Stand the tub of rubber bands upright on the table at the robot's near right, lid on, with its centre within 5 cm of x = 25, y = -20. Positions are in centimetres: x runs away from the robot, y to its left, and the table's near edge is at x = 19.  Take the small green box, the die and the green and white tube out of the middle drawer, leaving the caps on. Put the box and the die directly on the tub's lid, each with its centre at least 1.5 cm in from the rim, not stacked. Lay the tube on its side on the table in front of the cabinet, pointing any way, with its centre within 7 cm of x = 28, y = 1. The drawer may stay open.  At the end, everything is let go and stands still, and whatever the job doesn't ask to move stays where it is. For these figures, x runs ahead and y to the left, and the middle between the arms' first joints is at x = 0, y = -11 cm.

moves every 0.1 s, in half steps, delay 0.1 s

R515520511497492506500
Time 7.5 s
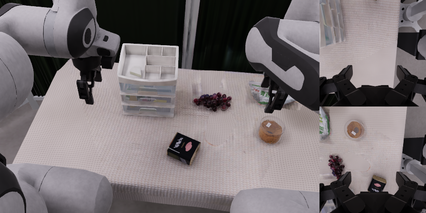C551 R577650377499600504488504401085e567568257 L454654387498600497489497401085e441567271

R528542520495484512500
R537556531494482516500
R532552533496482516500
R528544529496482516500
R532546527495484514500
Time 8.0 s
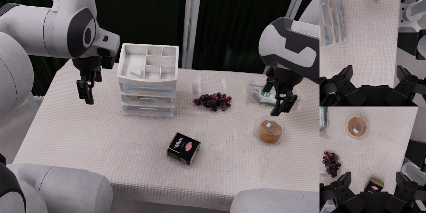C551 R585661382488599499502499400085e571563270 L454654387498600497489497401085e441567271

R532548530495482514500
R530548533495482514500
R531548528495482514500
R534548528495482514500
R532548530496484516500
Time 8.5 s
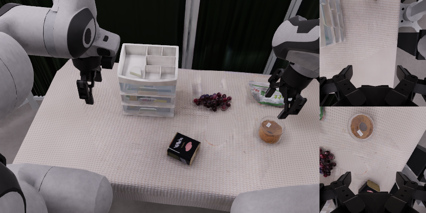C551 R593674389477597491519495402085e576560291 L454654387498600497489497401085e441567271

R532546530495482514500
R532546530495482514500
R531546528494482516500
R534548528494482516500
R535548527495482514500
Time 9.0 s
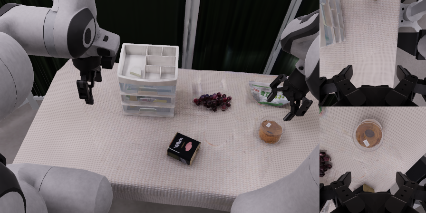C551 R602687395466592482535494407085e578564316 L454654387498600497489497401085e441567271

R532546530495482514500
R532546527494484516500
R535546530494484516500
R535548530496482516500
R518526519498490509500
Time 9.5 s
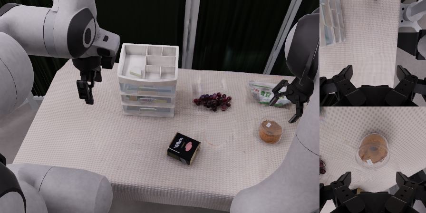C551 R611700402458586471551496414085e582574338 L454654387498600497489497401085e441567271

R515522516498492509500
R515520516498488509500
R523532519496490510500
R515524511497494506500
R506510508499496504500
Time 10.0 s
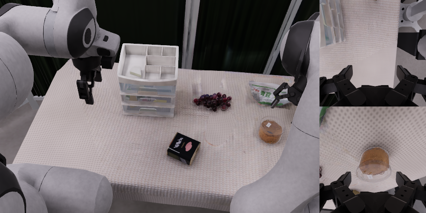C551 R616707406455582465558498419085e587584349 L454654387498600497489497401085e441567271

R507506510499494504500
R512516508497494506500
R513518507499494504500
R507510507499496504500
R505506507497496503500
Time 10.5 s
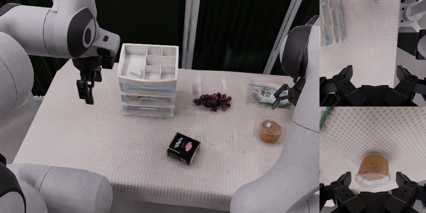C551 R618710407454580463562499422085e589589353 L454654387498600497489497401085e441567271

R507512507497496503500
R509514505
R504506504
hold
hold
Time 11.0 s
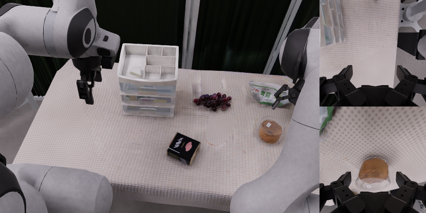C551 R619712409453579461563499423085e591592355 L454654387498600497489497401085e441567271

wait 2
R487518485500498503500
R473536473
R465550465
R465546467
R469530474
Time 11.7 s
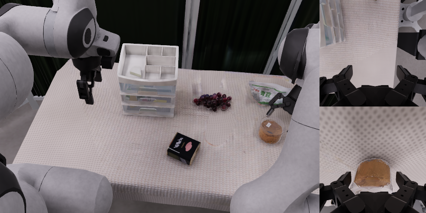C551 R614720403452578460564500423085e590592355 L454654387498600497489497401085e441567271

R475524480
R482516487
R488512489
R494504495500500500460
R496502496500500500460
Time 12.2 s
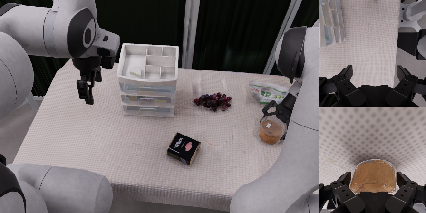C551 R609724399453578460564500423084e588591354 L454654387498600497489497401085e441567271

R497504497500500500460
R497504497500500500460
R497484497500500500460
R497464497
R499444499
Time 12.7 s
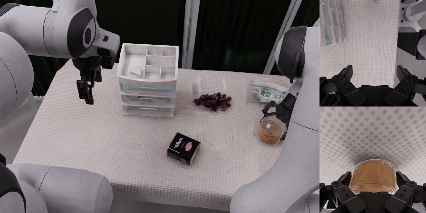C551 R609723399452578460564500423083e588590354 L454654387498600497489497401085e441567271

R500440500
R500468497
R500492497
hold
hold
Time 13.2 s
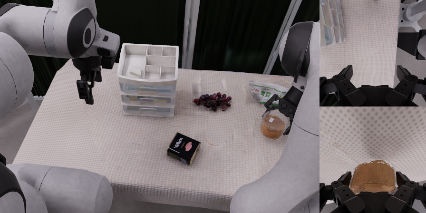C551 R608715399452578460564500423083e587585350 L454654387498600497489497401085e441567271

R501496501
hold
hold
hold
hold
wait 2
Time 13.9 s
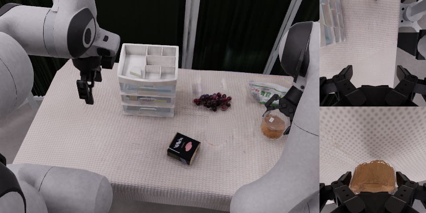C551 R609715399452578460564500423083e587585349 L454654387498600497489497401085e441567271

hold
R477500484
R453500468501502499490
R436500460
R439502463501504499490
R445502465
R446504464501504501490
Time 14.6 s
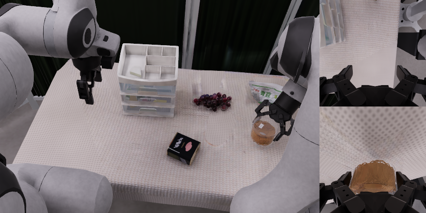C551 R596714391452578460563499422083e582579344 L454654387498600497489497401085e441567271

R440500464
R440500464501504499490
R443502467
R443502464503504500490
R443502464
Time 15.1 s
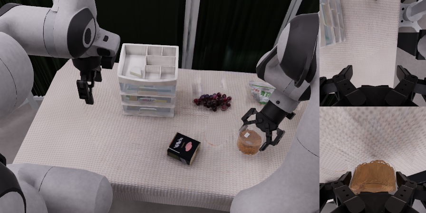C551 R582715381451578461561499421083e578573336 L454654387498600497489497401085e441567271

R445500463501504499490
R442500466
R442502466501504499490
R443502464
R446502464503504500490
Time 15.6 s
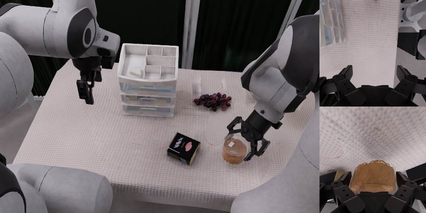C551 R567715372451579463559499420083e574568328 L454654387498600497489497401085e441567271

R443500467
R443500467500504500490
R446504467500504500490
R454508471503504500490
R474506484
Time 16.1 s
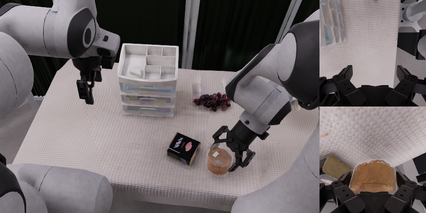C551 R553715362449578464557499418083e571565322 L454654387498600497489497401085e441567271

R480512490
R481518491
R478522488500502500490
R486524492
R494520500
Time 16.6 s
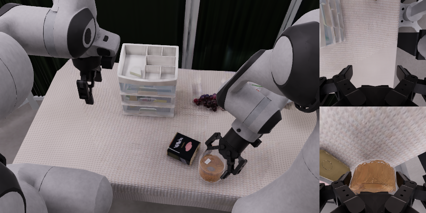C551 R547718358449579465556499417083e569565323 L454654387498600497489497401085e441567271

R497520500
R497518500
R496516502
R497516500
R497518500
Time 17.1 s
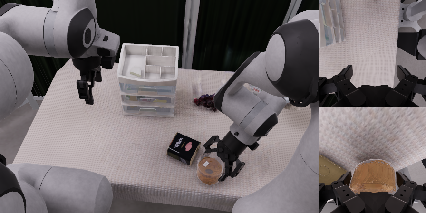C551 R546722358449579465556500417083e568567327 L454654387498600497489497401085e441567271

R499514501
R497506503
hold
hold
hold
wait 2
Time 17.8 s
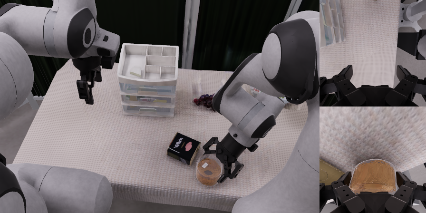C551 R546724358449579465556500417083e568568329 L454654387498600497489497401085e441567271

R500502500500500500514
hold
R503500500
R506498503
R520482513
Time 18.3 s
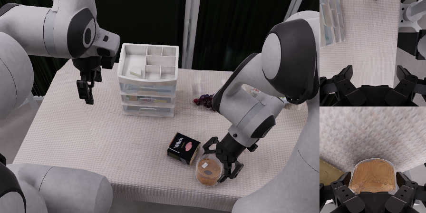C551 R546724358449579466556500417085e568568328 L454654387498600497489497401085e441567271

R533468523
R546442529512496492500
R549430529525488485500
R529428521532486480500
R513436515529488480500
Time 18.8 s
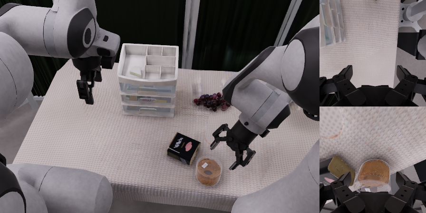C551 R555712366456586474561507421085e571563315 L454654387498600497489497401085e441567271

R491462519525490482460
R477476525522490485460
R460490531519492488460
R453494533519494488461
R446496535519492488470
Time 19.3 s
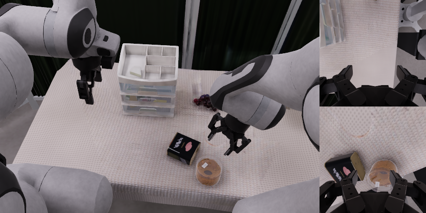C551 R550703373470595491569515429057e569560297 L454654387498600497489497401085e441567271

R442496536519492488480
R444498538518494489489
R446498540518494489500
R446498540519492488500
R445498539519492488500
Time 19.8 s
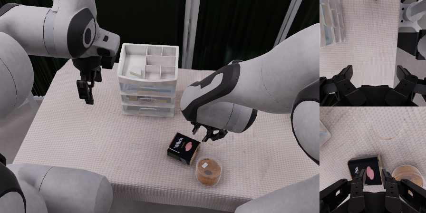C551 R536701382480598506576520438032e565560299 L454654387498600497489497401085e441567271

R443502535519492488500
R445502536519494488500
R448502536519494488500
R449502535521492486500
R456504530525490485500
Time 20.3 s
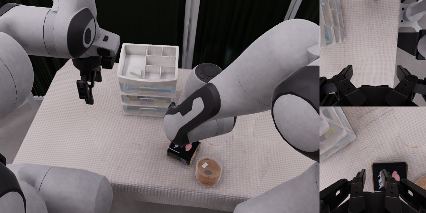C551 R521700391489597523583522448032e561561306 L454654387498600497489497401085e441567271

R457504529533488482500
R452504526537484480500e505514556
R458506522535486483500e502512551
R460508529542484478500e495514550
R458508537550482475500e486516547
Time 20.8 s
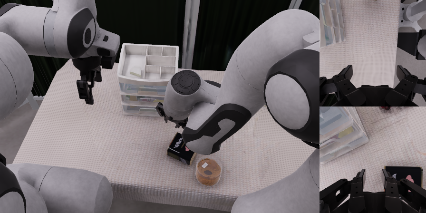C551 R513700394496594534588520456032e561563313 L454654387498600497489497401085e441567271

R449506543556480475500e476516546
R440502548558478475500e471518544
R436500549559478478500e466518542
R437502539550480481500e465520541
R449508523536486484500
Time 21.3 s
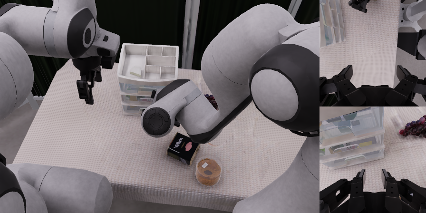C551 R502701401505575566596514477032e556566320 L454654387498600497489497401085e441567271

R470506518528490485500
R470502521525490488500
R474506511519492491500
R486504506510496495500
R488502508508496497500
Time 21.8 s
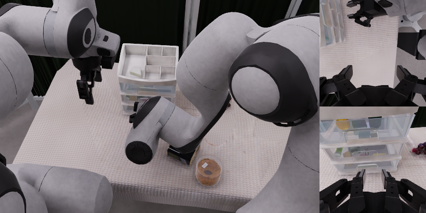C551 R494702405506557582599506488032e550570327 L454654387498600497489497401085e441567271

R486500509510496495500
R483504509511496494500
R483506504511496494500
R485502508511494494500
R486502506510494495500
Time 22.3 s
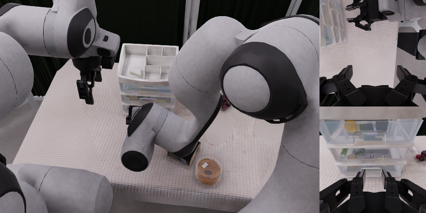C551 R491702406506550587600501492032e547572330 L454654387498600497489497401085e441567271

R492504506506498500500
R497504503
hold
hold
hold
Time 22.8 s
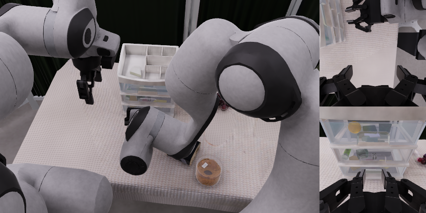C551 R490702407505547588600501494032e546574332 L454654387498600497489497401085e441567272

R498510526
R499518551
R501526566 L510502509500516500460
R500528562499498499500 L519504520500532500460
R495512544 L525506529500536500462
R490502532 L522506529499534499471
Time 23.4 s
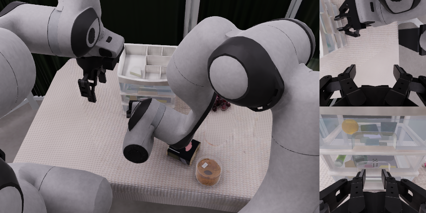C551 R490707419505546588600500494032e545579339 L457654389498600497474497404068e440566274

R482498516 L522504526500534497480
R473502508 L522502526501536499489
R479504502 L522504526501536499500
R482502502 L522504526500536500500
R486498495 L521506527499536499500
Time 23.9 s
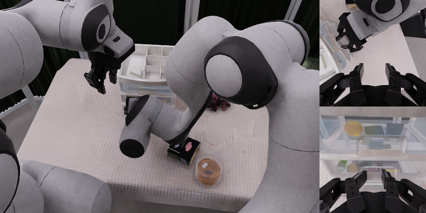C551 R488707423506546588600500493032e544581341 L463655395498600498443498418044e438563282

R490498491 L522508526500534500500
R489498479 L521510522500534500500
R490500469 L521510519500536500500
R488498457 L521512519500536497500
R488500451 L519514520500536497500
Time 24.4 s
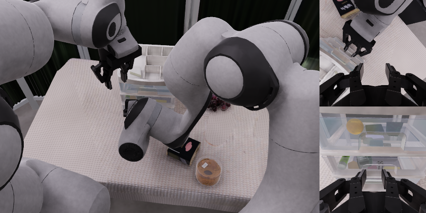C551 R487707419506546588600500494032e544580340 L469657400498600499419498441044e438561290

R487500450 L523526519499534499500
R488498451 L528532520500530500500
R490498452 L532544519501530499500
R490496452 L529548513501530499500
R488498451 L527556506500528500500
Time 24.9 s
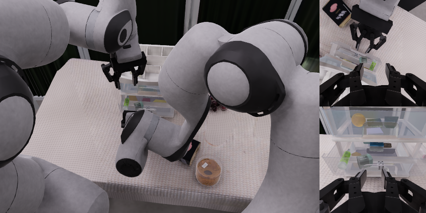C551 R486707407506546588600500494032e542577336 L476665405499600499405499468044e440560299

R488498451 L528558504500528500500
R488498454 L527556503500526497500
R490498461 L521546503500522497500
R492498471 L516534504500518497500
R491498483 L510520504500510500500
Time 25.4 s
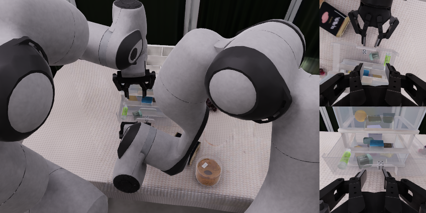C551 R486707397506546588600500494032e541576332 L482678405499600499400499492044e444560308

R497498492 L509518502500508500500
R501498496 L507518501500508500500
R504498496 L509520502501508499500
R506498497 L509518502501508499500
R507498498 L507514501500508500500
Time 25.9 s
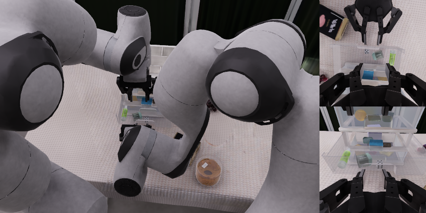C551 R486707395505546588600500494032e541575331 L484683406499600500400499500044e446560312

R507498498 L507514501500506500500
R508498497 L507514501500506500500
R507498498 L506514503
R506498500 L503508500
L501504501
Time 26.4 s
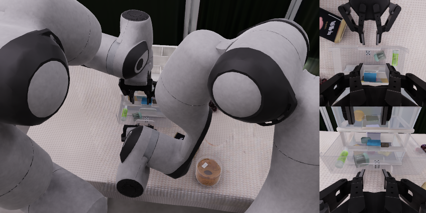C551 R488707394505546588600500494032e542574330 L485686406499600500400499505044e447560314

hold
hold
R502498483
R506496464
R530480465492502500500
R552462479486506501500
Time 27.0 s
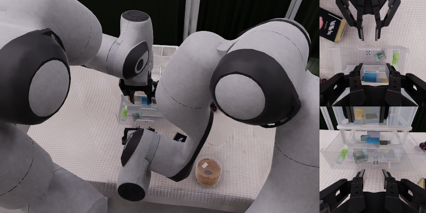C551 R489707390505548588600500494032e543573327 L486686406499600500400499505044e447560314

R554460498483504501500
R551464495486504501500 L496508502500492500500
R551468489483504501500 L492518503500482500500
R555462493483504501500 L489522503500478500500
R555458496482504502500 L489520503500478500500
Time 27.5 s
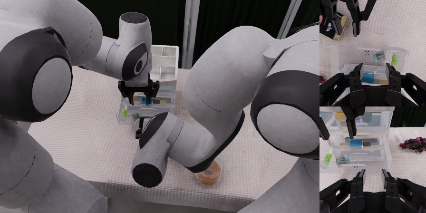C551 R502697388507560580600501490032e553563310 L484688406499600500400499496044e447560315

R558464493483506501500 L492518503500478500500
R555466493483506501500 L492518503500478500500
R555460496485506502500 L492520503500478500500
R555462496483508504500 L492520503500478500500
R554462501485508502500 L492518503500478500500
